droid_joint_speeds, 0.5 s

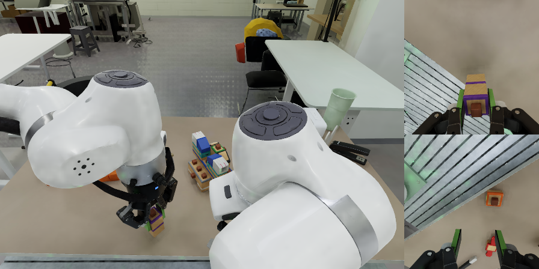R joints 2 -60 61 -155 38 109 -110, 185 -130 101, 16 -18 -97, 62 79 -4, 50. L joints -47 -27 -6 -155 -4 128 -93, 219 110 89, 0 0 -100, 72 -69 0, 32. Camera -64 7 562, 78 -1 -62, -1 -100 1

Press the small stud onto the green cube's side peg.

[0.04, -0.05, 0.08, -0.06, 0.09, 0.06, 0.11, 0.41, 0.00, 0.00, 0.00, 0.00, 0.00, 0.00, 0.00, 1.00]
